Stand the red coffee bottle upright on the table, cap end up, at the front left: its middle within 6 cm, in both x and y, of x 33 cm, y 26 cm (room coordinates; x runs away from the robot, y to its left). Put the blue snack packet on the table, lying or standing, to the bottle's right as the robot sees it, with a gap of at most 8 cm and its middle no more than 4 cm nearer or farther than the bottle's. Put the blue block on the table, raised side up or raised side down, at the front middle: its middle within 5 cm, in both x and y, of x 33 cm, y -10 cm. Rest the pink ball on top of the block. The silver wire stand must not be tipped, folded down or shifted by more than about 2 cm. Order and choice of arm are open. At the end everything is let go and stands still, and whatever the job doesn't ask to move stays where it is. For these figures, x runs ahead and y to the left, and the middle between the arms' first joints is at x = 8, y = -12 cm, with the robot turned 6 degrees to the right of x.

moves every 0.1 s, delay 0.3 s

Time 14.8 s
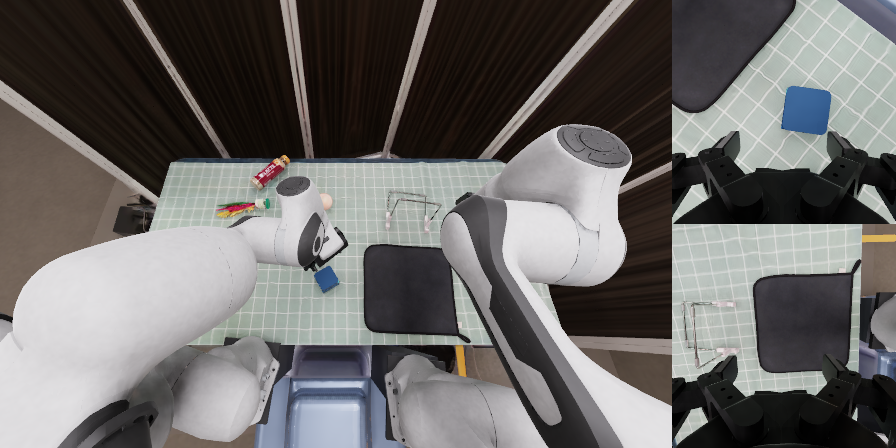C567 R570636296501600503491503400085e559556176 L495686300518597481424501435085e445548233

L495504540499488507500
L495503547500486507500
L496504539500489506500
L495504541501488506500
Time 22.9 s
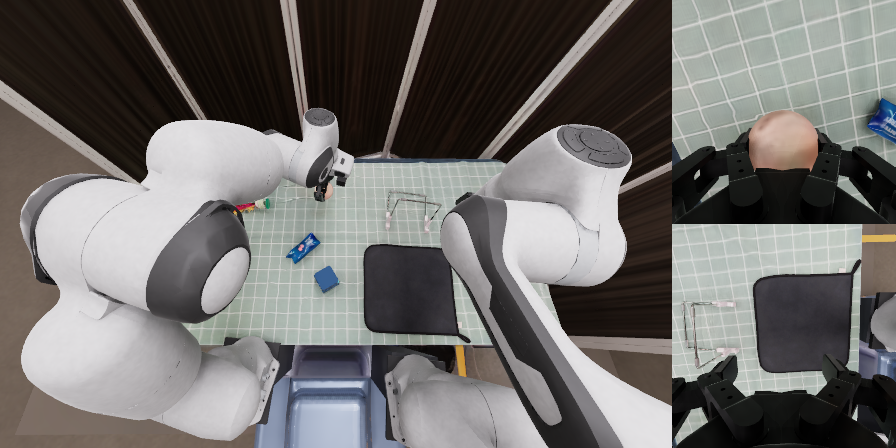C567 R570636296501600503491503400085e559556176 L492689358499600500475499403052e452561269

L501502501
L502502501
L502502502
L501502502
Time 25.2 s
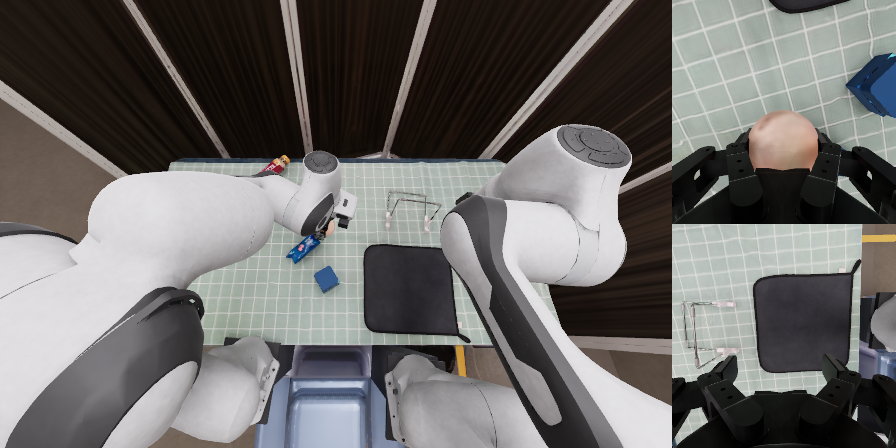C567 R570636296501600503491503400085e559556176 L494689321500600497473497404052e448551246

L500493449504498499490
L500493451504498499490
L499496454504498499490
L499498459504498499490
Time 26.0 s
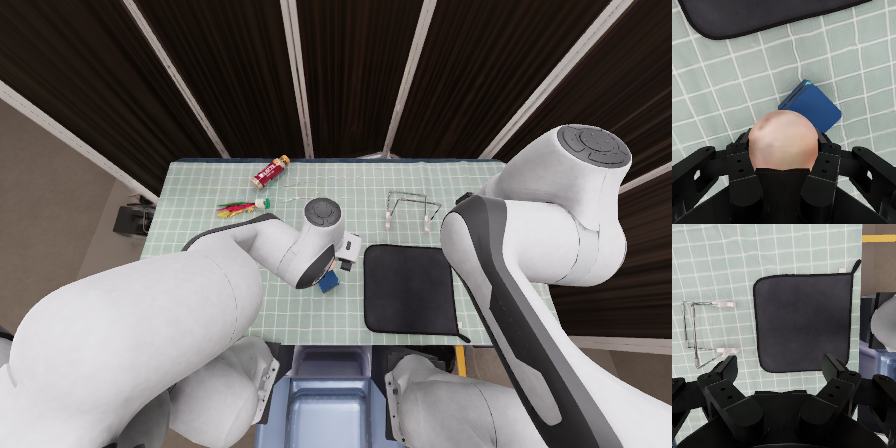C567 R570636296501600503491503400085e559556176 L495689293499600497473496404052e444547227

L501507489503498498490
L501507490503498499490
L502506491503498499490
L504507494503498499490
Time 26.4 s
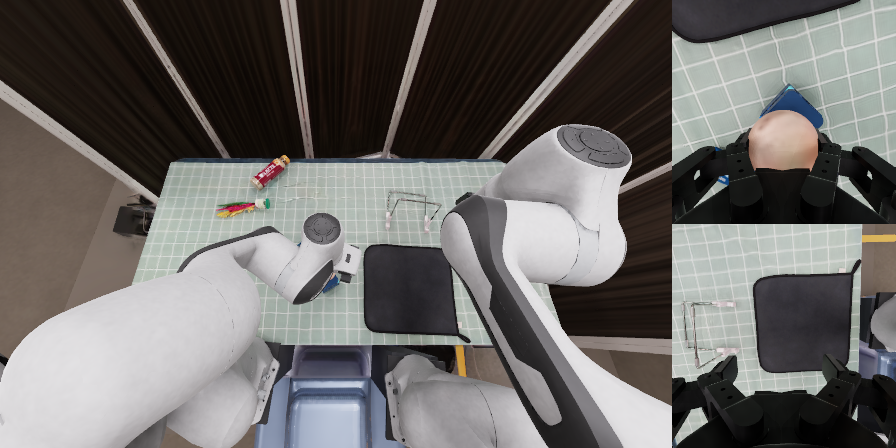C567 R570636296501600503491503400085e559556176 L494690289499600498473497404052e443547224

L504508496502498499490
L504510498
L504509499
L504507500
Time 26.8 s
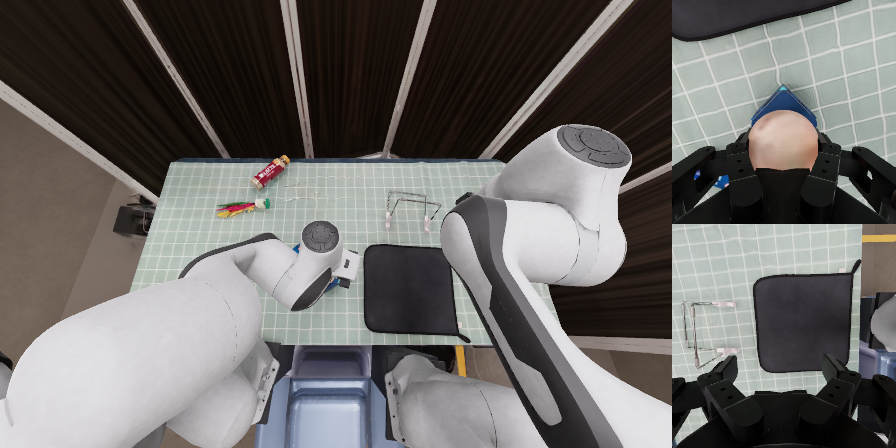C567 R570636296501600503491503400085e559556176 L494692286499600499473498404052e444547224

L504504500
L504502500
L504501501
L503501500
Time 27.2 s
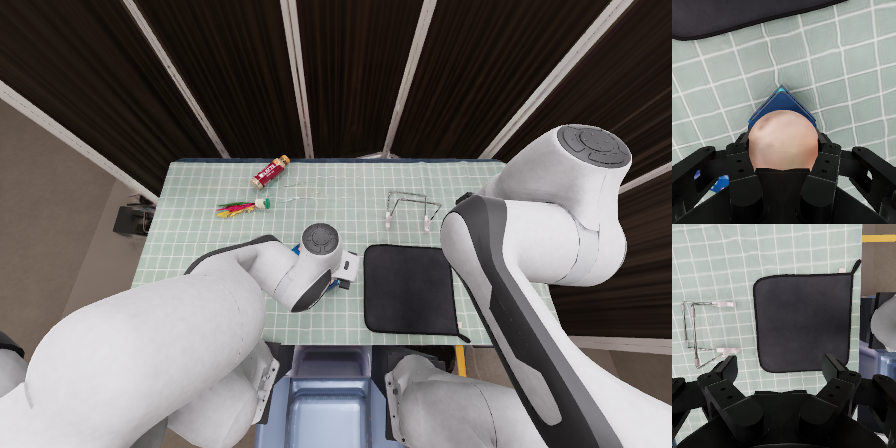C567 R570636296501600503491503400085e559556176 L494694286499600498474498404052e445547226

L502502499
hold
hold
hold
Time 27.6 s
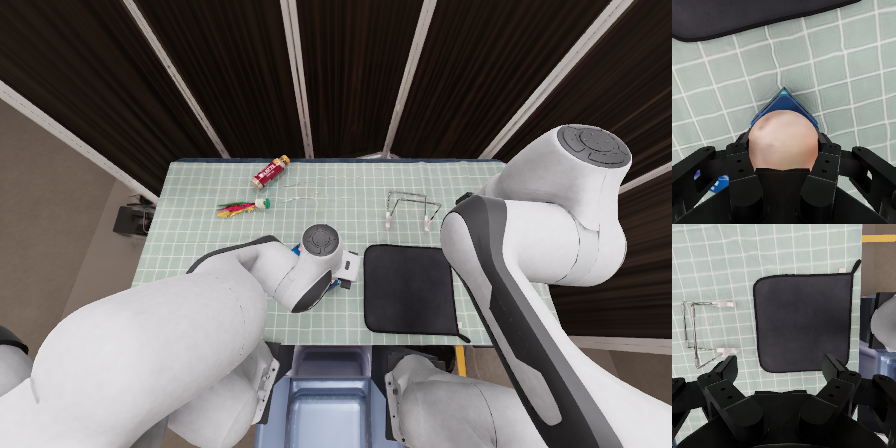C567 R570636296501600503491503400085e559556176 L495694286500600499475499403052e445547226

hold
hold
L500499501500500500533
L500499501500500500533
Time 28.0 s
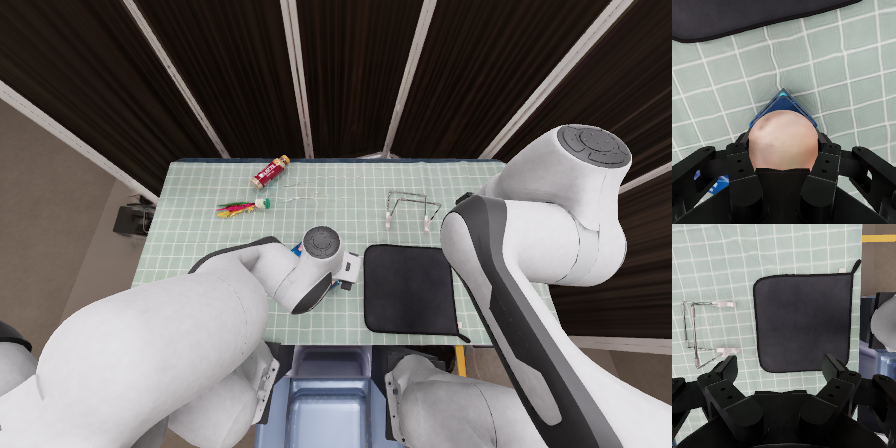C567 R570636296501600503491503400085e559556176 L495695286500600500475500403052e445547227

L500499501500500500533
L500499501500500500526
L500499501500500500518
L500499501500500500510
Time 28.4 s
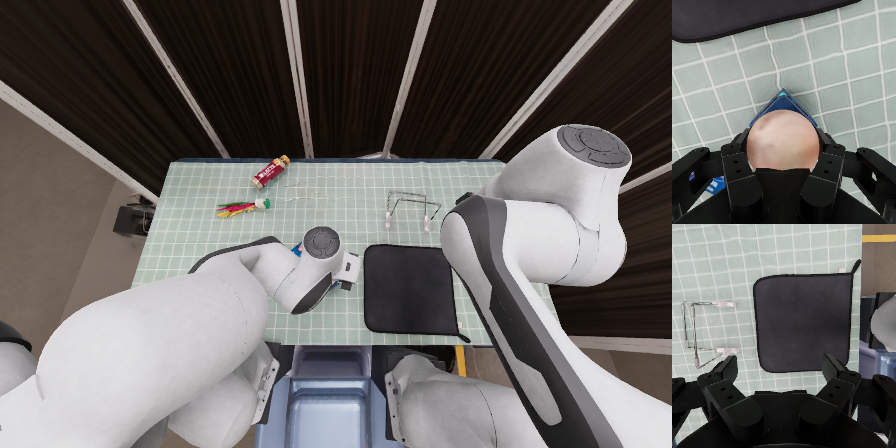C567 R570636296501600503491503400085e559556176 L495695286500600500475500403067e445547227

hold
hold
hold
hold
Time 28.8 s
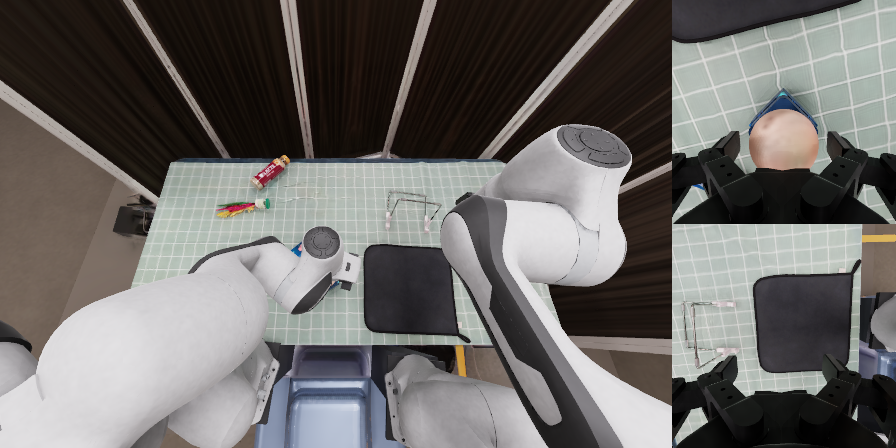C567 R570636296501600503491503400085e559556176 L495695286500600500475500403085e445547226

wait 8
L499491500
L499482499
L499469499
L499458498
L498451499499497501500
L497449500499493503500
L494457508498486506500
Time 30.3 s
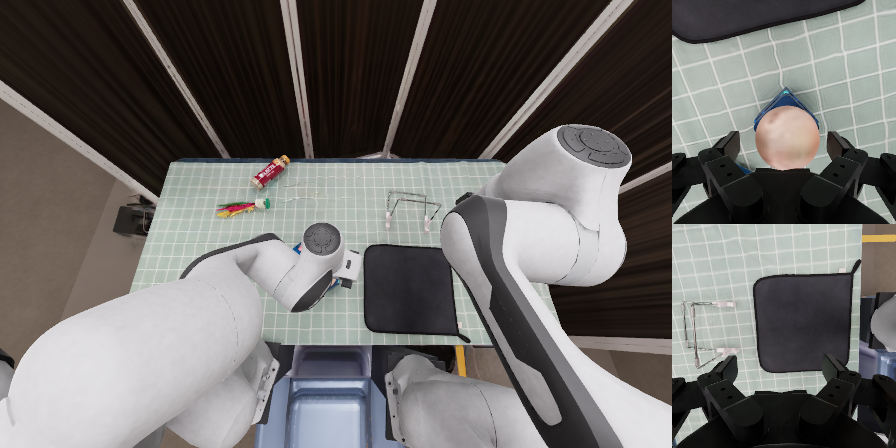C567 R570636296501600503491503400085e559556176 L495689287499600500475500403085e442547221

L492467515497482509500
L488485524496479511500
L487499529496478512500
L489512530494477513500
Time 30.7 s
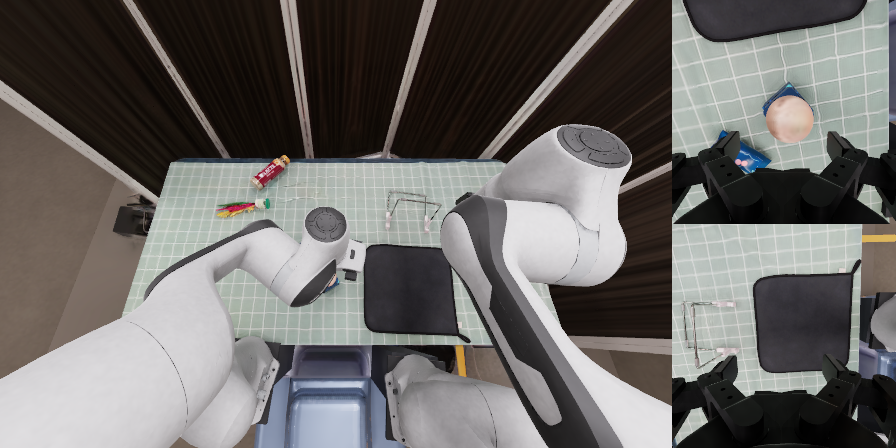C567 R570636296501600503491503400085e559556176 L494675289495600499485499401085e438548213

L491520530493477513500
L494524530492477513500
L496526530492476512500
L497527530492476512500
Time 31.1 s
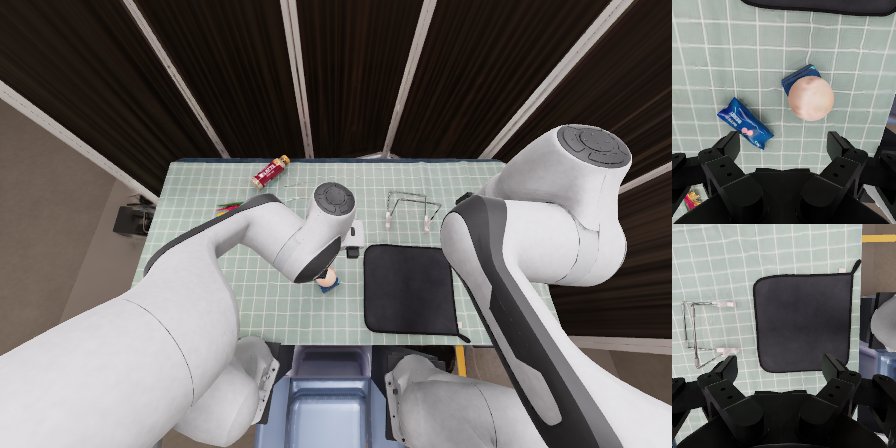C567 R570636296501600503491503400085e559556176 L489673297485599497506498400085e441548216

L498528531493477512500
L498529531493477512500
L498529530493477512500
L500523522494483508500
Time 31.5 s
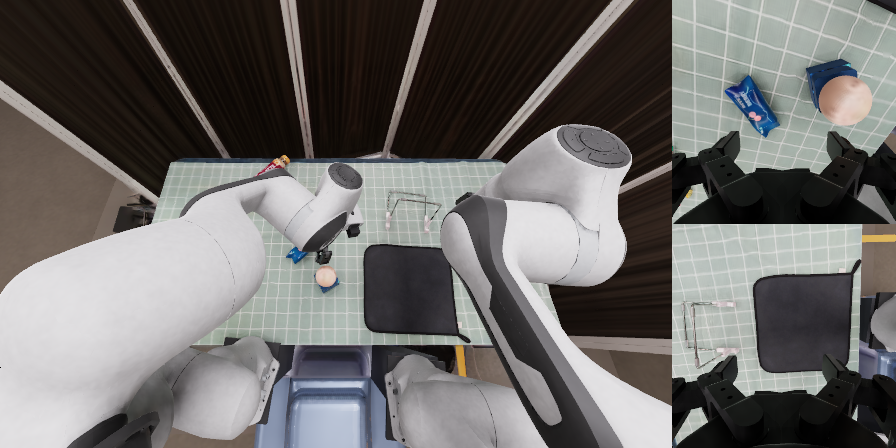C567 R570636296501600503491503400085e559556176 L485679307474596487533497406085e447549235

L499522520494484507500
L498519517494485507500
L497517516495486508500
L499513512495490505500
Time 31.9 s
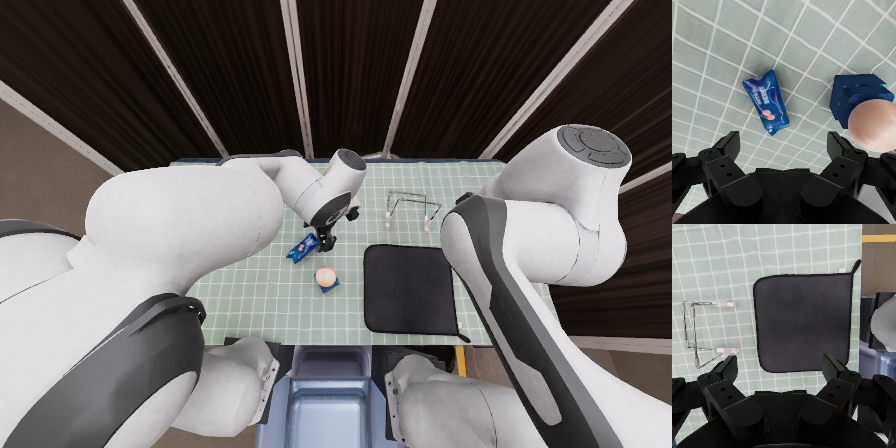C567 R570636296501600503491503400085e559556176 L483686315468592479551498414085e450552251

L500514507496492504500
L500514503496493504500
L499514501496493504500
L499514500496494503500
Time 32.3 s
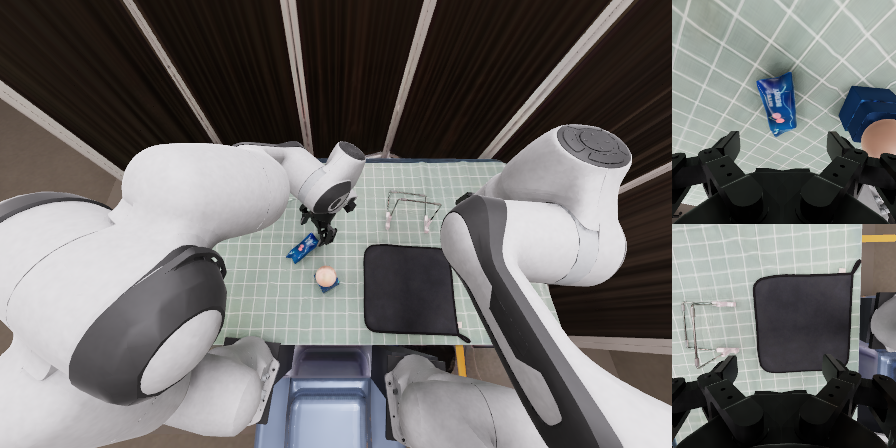C567 R570636296501600503491503400085e559556176 L482689319466590473561499421085e451556259

L499514500496494503500
L499514500496494503500
L499513500497495503500
L501510500497496502500
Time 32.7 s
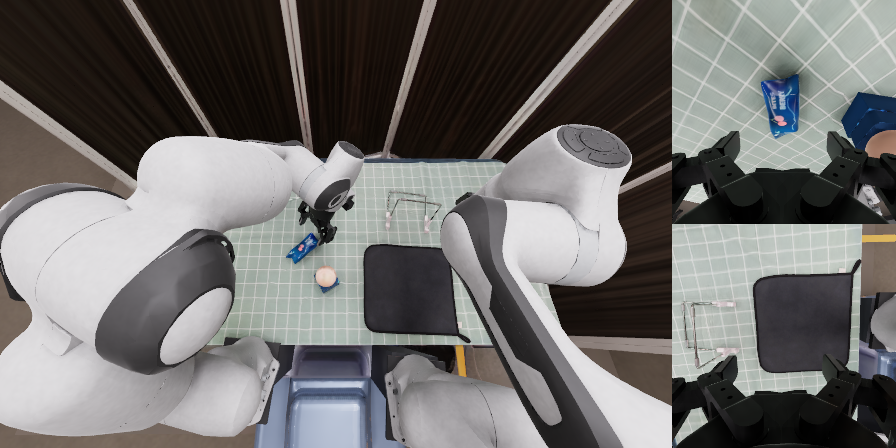C567 R570636296501600503491503400085e559556176 L481692319464588470566501425085e452558263

L502508499497498501500
L503505499497499501500
L503504499
L503504498
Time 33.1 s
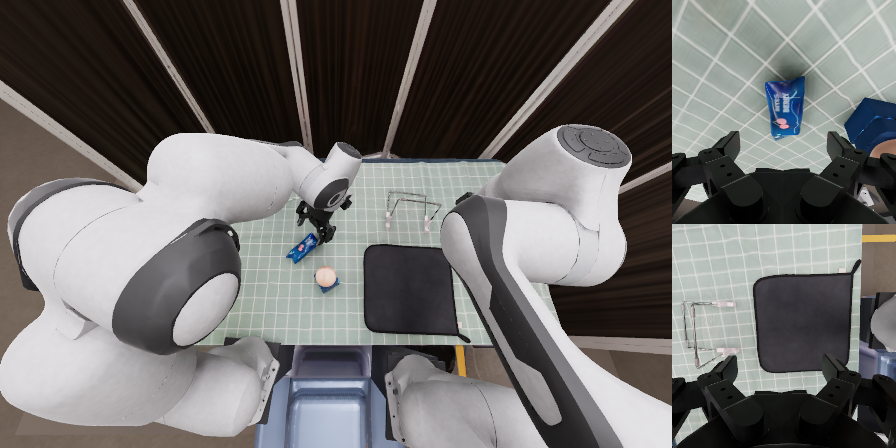C567 R570636296501600503491503400085e559556176 L479694320464588468569501427085e452559265

L503504498
L504504498
L504503498
L504502499
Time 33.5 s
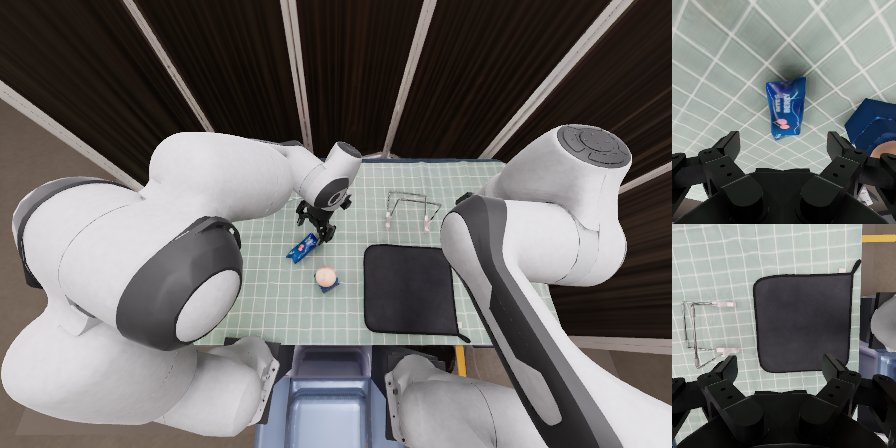C567 R570636296501600503491503400085e559556176 L479694320464587467569501428085e452560266

L503500499
L502499499
hold
hold
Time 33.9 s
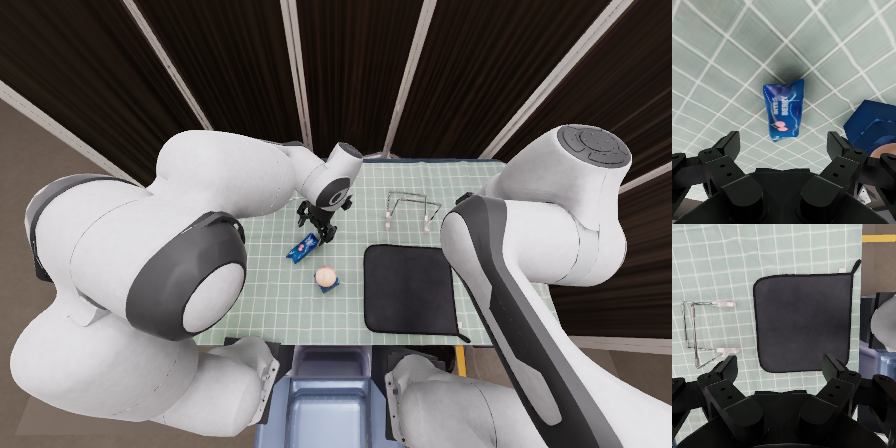C567 R570636296501600503491503400085e559556176 L480695320463586465569500428085e452560267

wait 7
L496509497500499499500
L493519495500498499500
L489530491
L486539489
L486540489
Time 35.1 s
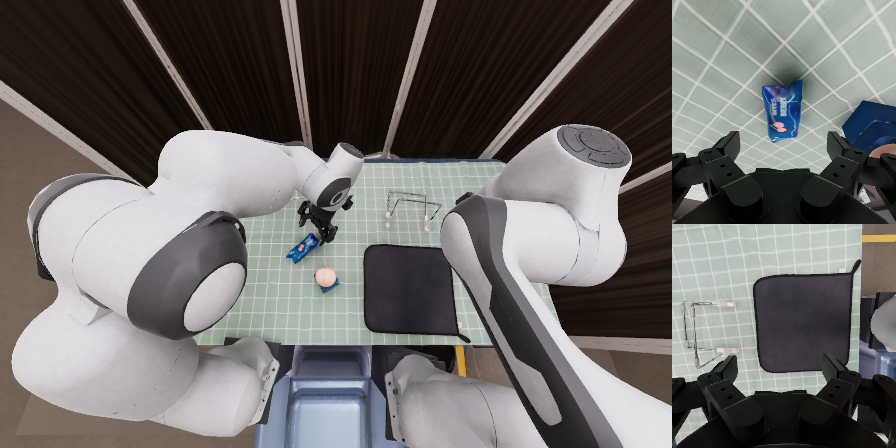C567 R570636296501600503491503400085e559556176 L480695319463586465569500428085e453561268

L486537491
L488529494
L490523497
L493516500
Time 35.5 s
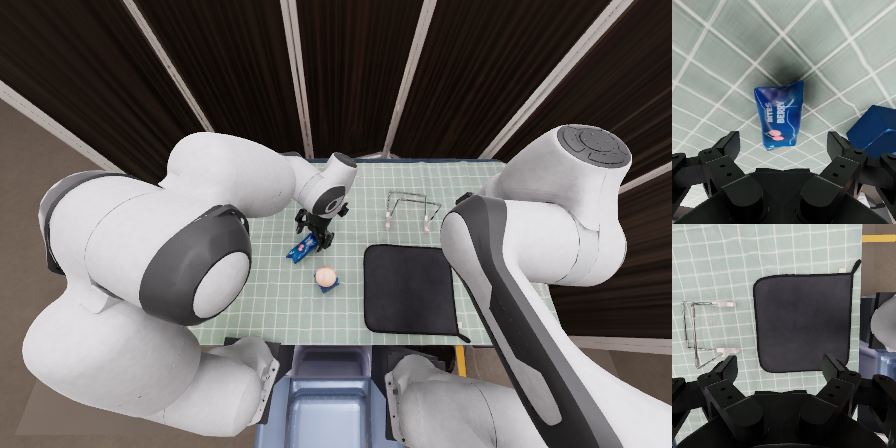C567 R570636296501600503491503400085e559556176 L477704315464586463571499429085e453563271

L494512502503501500500
L495510503503501500500
L496509503
L496509502502501499460
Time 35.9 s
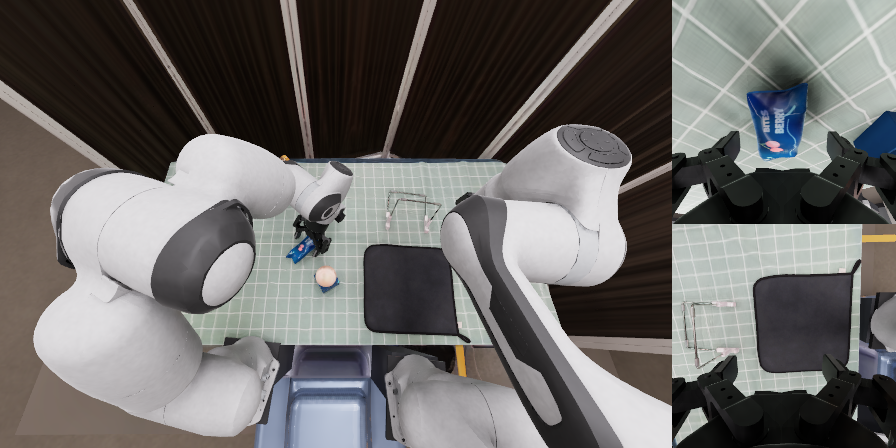C567 R570636296501600503491503400085e559556176 L476708314464585462571499430085e453564272

L496509502502501499460
L496509502502501499460
L496508502502501499460
L497505501501501499460
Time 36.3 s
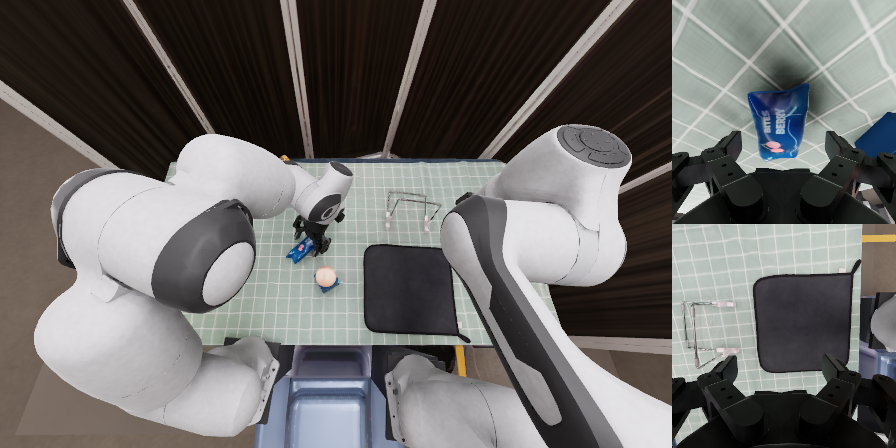C567 R570636296501600503491503400085e559556176 L475709314464586463571499430073e453564273

L499503501501500500460
L500500500500500500460
L500500500500500500460
L500500500500500500460
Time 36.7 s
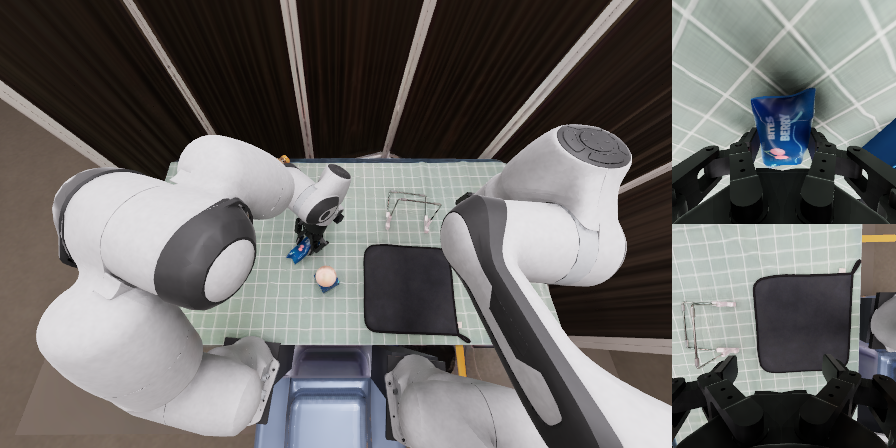C567 R570636296501600503491503400085e559556176 L475711314465586464571500429045e453564273

L500500500500500500460
hold
hold
hold
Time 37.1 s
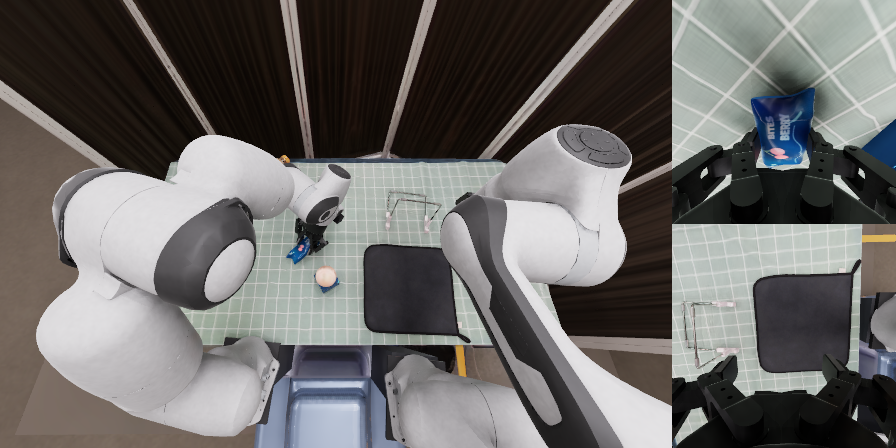C567 R570636296501600503491503400085e559556176 L474710314465587465571500429043e452564272

hold
L500491500
L500482500
L500469500
L500456499
L500459497
L501467495
L501478492
L501485490497501499490
L501489490496501499490
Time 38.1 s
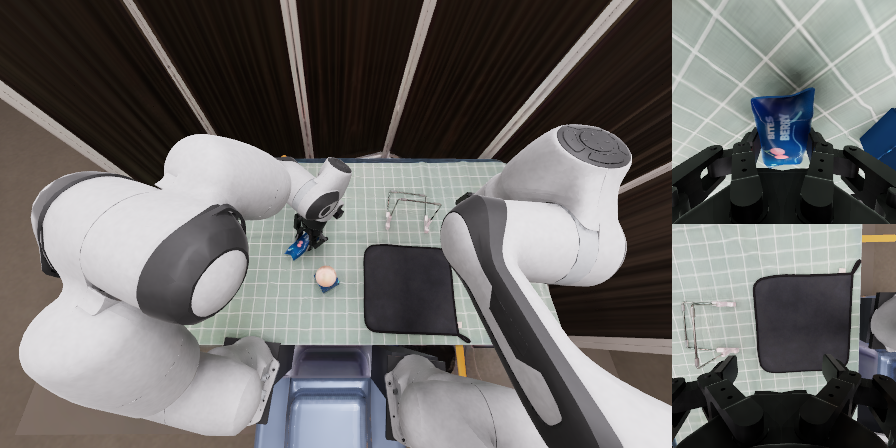C567 R570636296501600503491503400085e559556176 L474703317464587467571503430043e452561269

L502489491496501499490
L501489494
L501491497
L500494499
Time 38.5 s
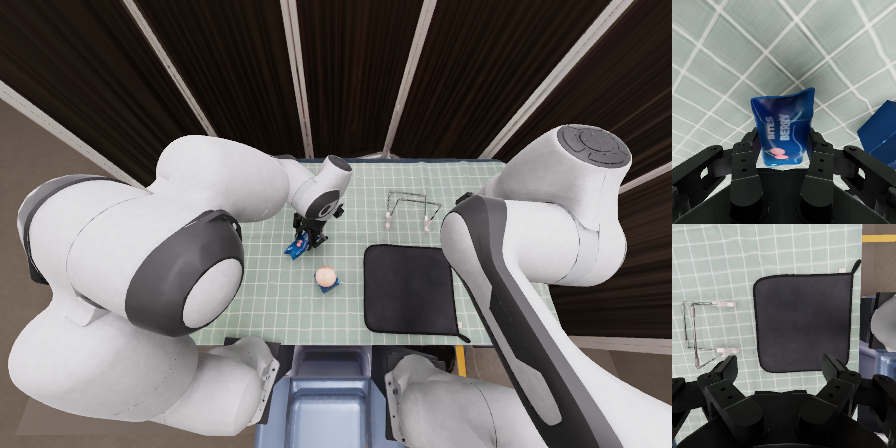C567 R570636296501600503491503400085e559556176 L474702315464587466571502429043e451560267

L500498499
hold
L500502500
L500502500
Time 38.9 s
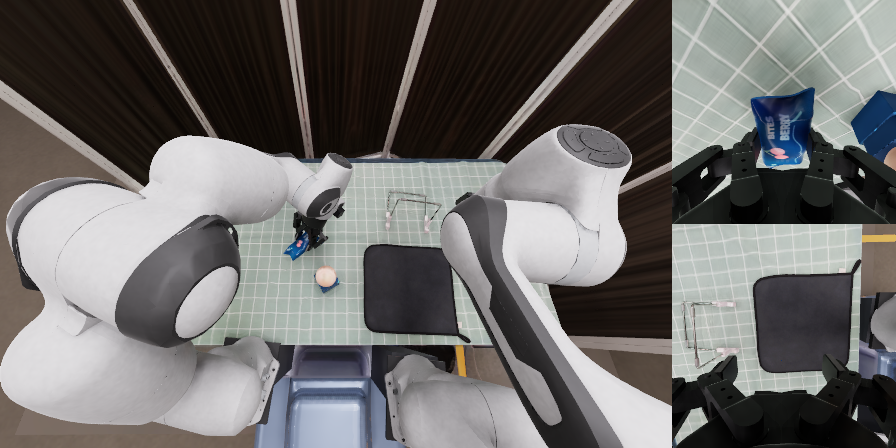C567 R570636296501600503491503400085e559556176 L474699314464586465570500429043e451559266

L501502501
L501502501
L501502501
L501502501
L501502501
L501502501
L488502494500494500490
L475501487500488500490
L463501481501483500490
L455499478502479500490
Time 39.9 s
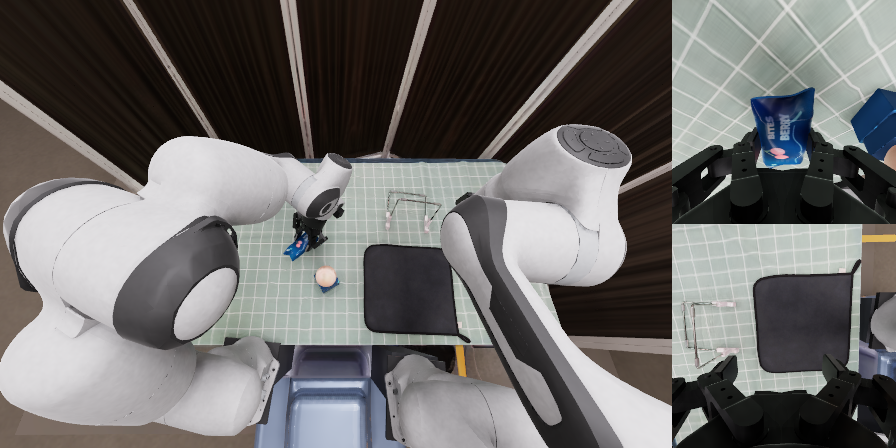C567 R570636296501600503491503400085e559556176 L474699314465586464571500429043e450559265

L460497481503481500490
L461495480504481501490
L462495479504481501490
L468495481504483501490
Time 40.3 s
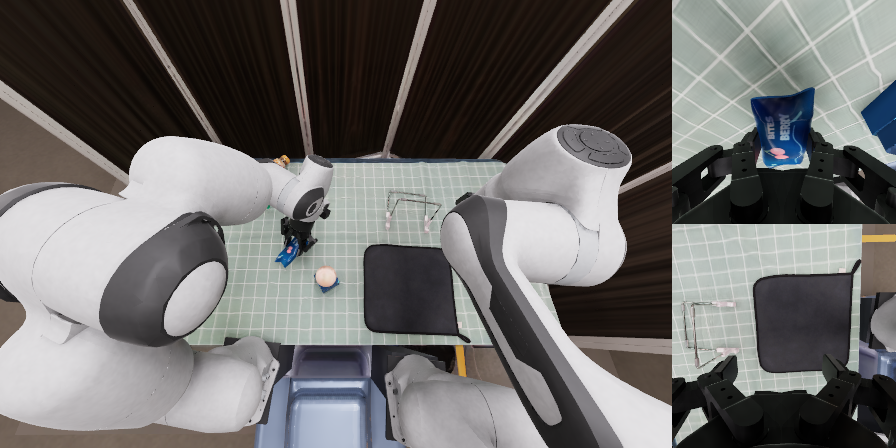C567 R570636296501600503491503400085e559556176 L465700309470585457580498441043e447558264

L465495480504482501490
L463496480504480501490
L467496482504482501490
L464498481504481501490
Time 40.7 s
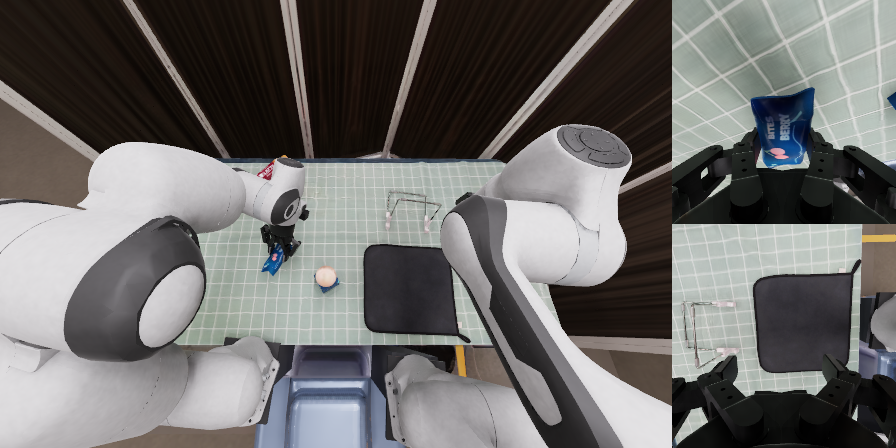C567 R570636296501600503491503400085e559556176 L452700302479585451591498458043e443555259

L463499480504480501490
L468499482504482501490
L467502482504482501490
L469505483504483502490
